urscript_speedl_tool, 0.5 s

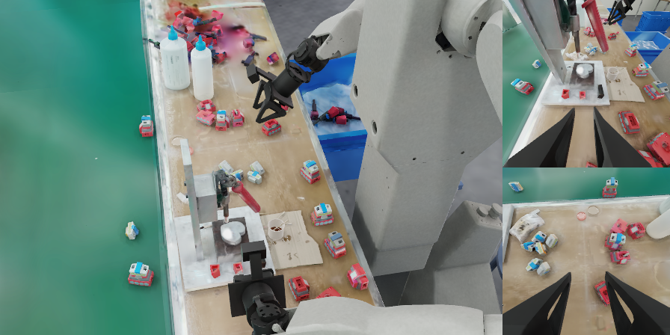R 22 922 1130, -61 79 -6, -10 0 99, 52. L -2 922 627, -17 49 86, 98 0 19, 29. Camera 1027, 0 71 71, 100 0 0

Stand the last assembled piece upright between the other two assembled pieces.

speedl(in_tool([0.075, 0.086, 0.045, -0.18, 0.00, 0.24]), a=5) # right
rq_move(107) # right
speedl(in_tool([0.000, 0.000, 0.000, 0.00, 0.00, 0.00]), a=5) # left
rq_move(173) # left
